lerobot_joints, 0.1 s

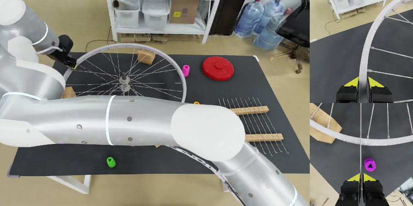R joints 39 -103 36 50 -65 7 128, 453 392 119, 3 5 -100, -66 -75 -5, 4. L joints 3 -45 15 73 31 50 22, 797 388 84, 32 -13 -94, -39 -92 0, 14. Camera 150 15 722, 56 -4 -83, -1 -100 4
{"right_j1.pos": 39.2, "right_j2.pos": -103.5, "right_j3.pos": 36.0, "right_j4.pos": 50.1, "right_j5.pos": -65.2, "right_j6.pos": 6.7, "right_j7.pos": 128.4, "right_grip.pos": 5, "left_j1.pos": 3.2, "left_j2.pos": -44.6, "left_j3.pos": 15.2, "left_j4.pos": 72.9, "left_j5.pos": 30.9, "left_j6.pos": 49.6, "left_j7.pos": 22.2, "left_grip.pos": 17}

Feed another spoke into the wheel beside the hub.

{"right_j1.pos": 37.3, "right_j2.pos": -102.3, "right_j3.pos": 35.5, "right_j4.pos": 49.9, "right_j5.pos": -65.2, "right_j6.pos": 5.5, "right_j7.pos": 126.4, "right_grip.pos": 0, "left_j1.pos": 3.2, "left_j2.pos": -44.6, "left_j3.pos": 15.2, "left_j4.pos": 72.9, "left_j5.pos": 30.9, "left_j6.pos": 49.6, "left_j7.pos": 22.2, "left_grip.pos": 0}
